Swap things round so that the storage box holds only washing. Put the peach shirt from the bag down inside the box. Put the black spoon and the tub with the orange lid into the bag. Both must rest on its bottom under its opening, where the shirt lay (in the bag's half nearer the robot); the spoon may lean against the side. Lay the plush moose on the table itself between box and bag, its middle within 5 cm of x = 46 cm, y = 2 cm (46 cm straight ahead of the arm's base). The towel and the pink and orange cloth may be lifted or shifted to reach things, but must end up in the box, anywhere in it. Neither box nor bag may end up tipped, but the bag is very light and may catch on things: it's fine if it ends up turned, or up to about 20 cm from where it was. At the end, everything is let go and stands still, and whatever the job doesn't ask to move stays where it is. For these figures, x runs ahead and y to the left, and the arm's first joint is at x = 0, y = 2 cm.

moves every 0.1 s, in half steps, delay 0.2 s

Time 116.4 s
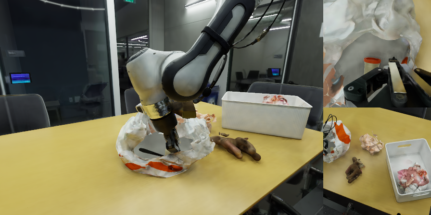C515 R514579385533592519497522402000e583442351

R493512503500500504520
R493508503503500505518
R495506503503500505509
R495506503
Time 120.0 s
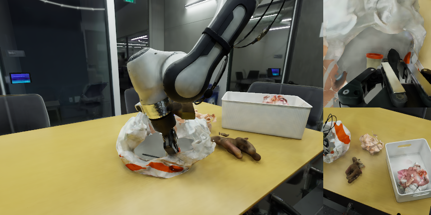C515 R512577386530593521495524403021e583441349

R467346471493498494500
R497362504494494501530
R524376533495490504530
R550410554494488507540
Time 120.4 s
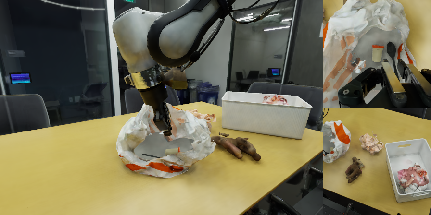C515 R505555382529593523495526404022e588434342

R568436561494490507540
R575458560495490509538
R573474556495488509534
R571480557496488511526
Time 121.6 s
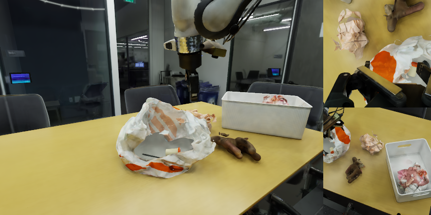C515 R530534413513594531501531405085e609421329

R563494563499488512500
R558494559498488510500
R542496542499490507500
R532496536499490507500
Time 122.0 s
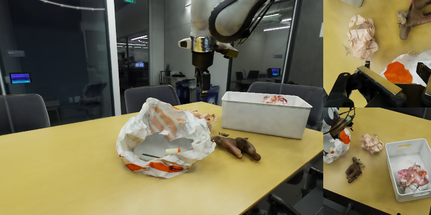C515 R540533424507594533503533406085e612420328

R524498528499490507500
R523498527498490505500
R523498527498492505500
R519498522498492505500
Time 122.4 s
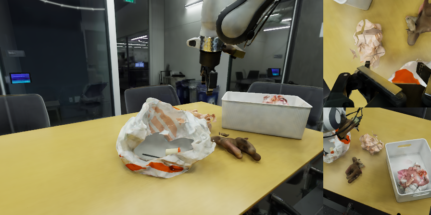C515 R546533430503594534504534406085e614420328

R516500519497494504500
R514500516497494504500
R511500515497494504500
R511500515497494504500
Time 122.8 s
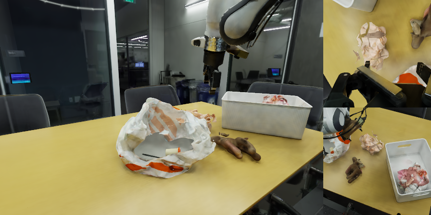C515 R549532434501594535505535406085e615420328

R511502515497494504500
R507502510497494504500
R504502505496494502500
R501502502496494502500
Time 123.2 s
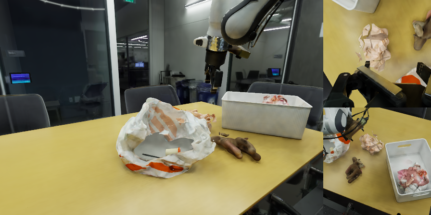C515 R551532436500594535505535407085e615420328

R498502501496494502500
R498502501496494502500
R496532511503498501500
R493560519510504502500
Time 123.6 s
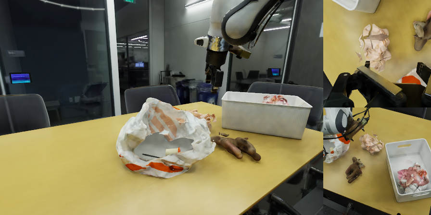C515 R551532436499594535505535407085e616420329

R491578524513506500500
R488596530516510501500
R486604535516512501500
R485596538514514502500
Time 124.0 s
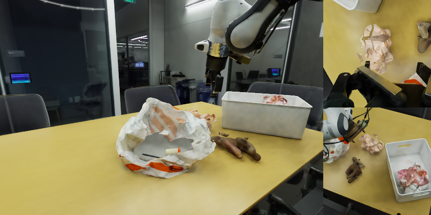C515 R552537438499592540505540408085e615421332

R482594542512512503500
R476590549512512503500
R474586554510508502500
R475586556505506502500
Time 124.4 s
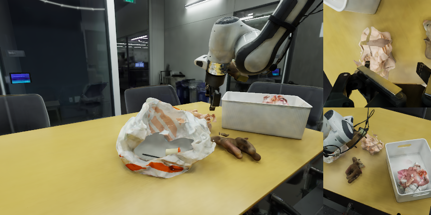C515 R552550440501589546500546411085e612425341

R476580558
R477572555
R479562550
R481546540
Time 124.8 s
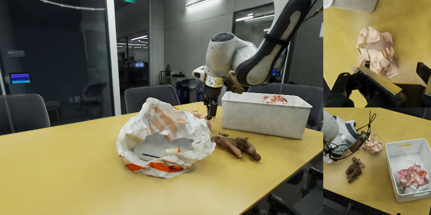C515 R552561445502588547498548412085e608430350

R481538535
R482532533
R483532530
R485532529
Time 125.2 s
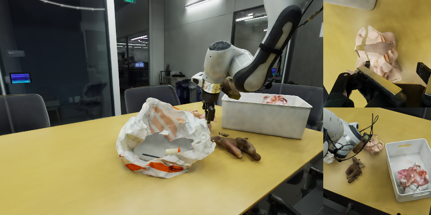C515 R551566449502588547498547412085e606433356

R484532527
R486534526
R486534526
R485528525504500500460
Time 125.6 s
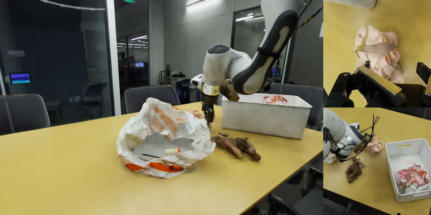C515 R551569450502588547498547412085e605435358

R486522522504500500460
R485518520504500500460
R486516518504502500460
R487514515503502501460
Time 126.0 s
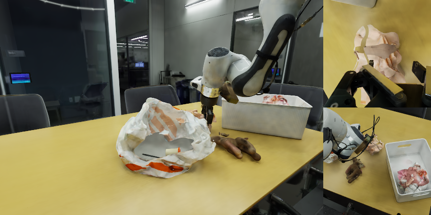C515 R551571451502588548498548412068e604437359

R487516515503502501460
R490518511502500499460
R493522503500500500467
R496524497497500499473
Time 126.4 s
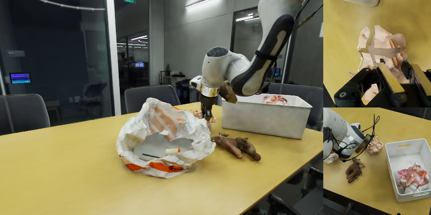C515 R550570453501587549497549413031e604437359

R500522496497500499474
R501520497497500499474
R503520496
R503520496
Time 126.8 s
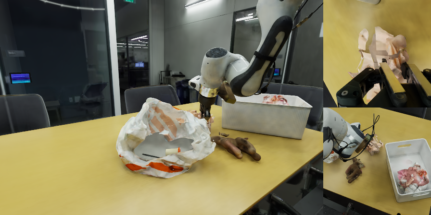C515 R549570454501587550497550413026e603438360

R503520496
R503520496
R503520496
R503520496
R503520496
R503520496
R503520496
R503520496
R503520496
R503520496
R503488496
R503458496
R504426498
R507396497
R516364497495504498490
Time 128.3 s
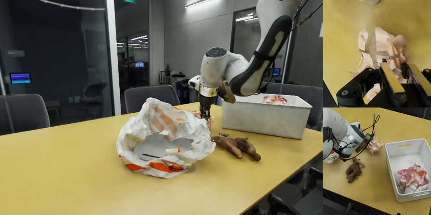C515 R548569454501587550497550413026e604437359

R527346492489508496490
R537334485485510496490
R541328479483510497490
R542326476481508498490
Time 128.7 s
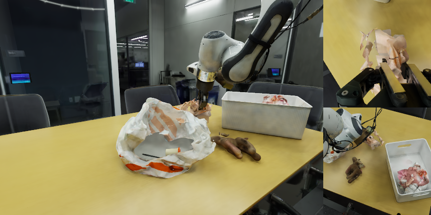C515 R547553458501588548492548412026e607432353

R538328478479508499490
R541332483479508499490
R541336488478508499490
R556372498478508501490
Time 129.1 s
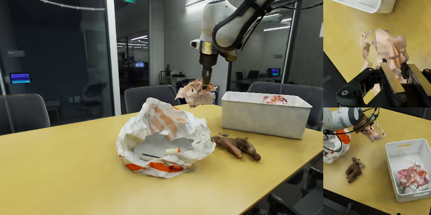C515 R551528458503591541485541410026e612425342

R570406507478506501490
R577436513481504502490
R585466517481504502490
R587482521481504502490
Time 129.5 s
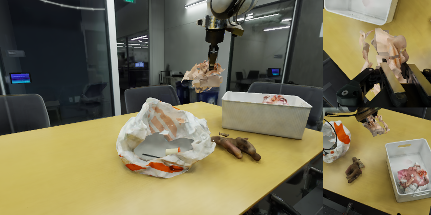C515 R559509460505594534479534408026e615422337

R587492521482502504490
R562496515484500503490
R560498516485500505490
R564498519483500506490
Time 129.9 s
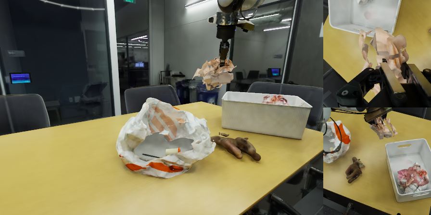C515 R573506465507596528474529408026e617422338

R573498523483500506490
R559496519485500505490
R560496520486500507490
R562496519484500508490
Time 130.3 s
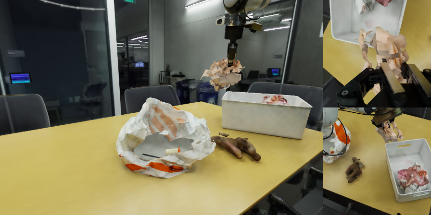C515 R584507469507597523470524408026e618423341

R571496524484500508490
R558494519486498507490
R559494523486498507490
R559496523484500508490
